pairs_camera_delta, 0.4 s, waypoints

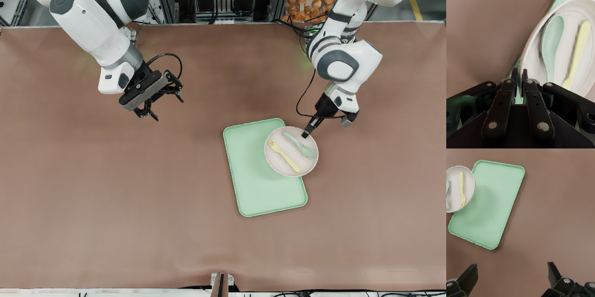R -161 -115 714, 38 46 80, -81 58 5, 86. L 315 -55 909, -32 67 67, -58 43 -70, 5. Camera 937, -2 -34 -94

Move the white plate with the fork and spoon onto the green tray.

R: position x=-1 y=+0 z=+0 rotation rx=+0.2 ry=-0.1 rz=-0.1 | L: position x=-58 y=+28 z=+16 rotation rx=+1.1 ry=-0.2 rz=-1.6 grip=-5
